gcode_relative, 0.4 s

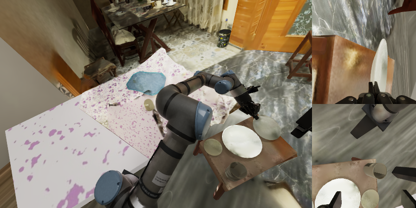R 384 -262 352, -37 16 -91, -61 70 37, 87. L 639 -243 57, -43 -68 -60, -31 -51 80, 3. Camera 70 2 785, 51 41 -75, 41 -89 -20

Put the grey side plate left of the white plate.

T1 G91 G1 X0.0 Y0.0 Z0.0 A0.0 B0.0 C0.0 S87.6
T2 G91 G1 X-1.7 Y-3.0 Z-13.4 A0.0 B0.0 C0.0 S0.1
